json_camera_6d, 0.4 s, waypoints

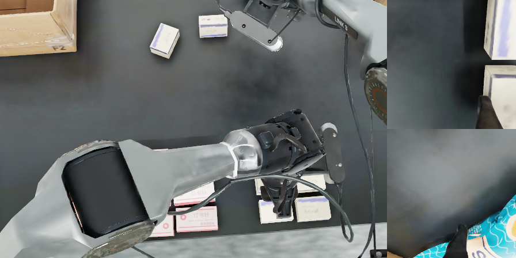R 138 -229 859, 12 -10 99, -85 -53 5, 69. L 131 83 823, 3 31 95, 8 95 -31, 36. Camera 853, -4 -31 -95
{"right": {"position": [0.138, -0.229, 0.859], "rotation": [-0.521, 0.840, 0.150, -0.845, -0.533, 0.047], "gripper": 0.069}, "left": {"position": [0.131, 0.083, 0.823], "rotation": [0.997, -0.081, -0.004, 0.075, 0.947, -0.312], "gripper": 0.036}}

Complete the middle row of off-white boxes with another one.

{"right": {"position": [0.138, -0.229, 0.859], "rotation": [-0.529, 0.836, 0.147, -0.841, -0.539, 0.044], "gripper": 0.070}, "left": {"position": [0.132, 0.085, 0.830], "rotation": [0.996, -0.090, -0.010, 0.083, 0.948, -0.307], "gripper": 0.049}}
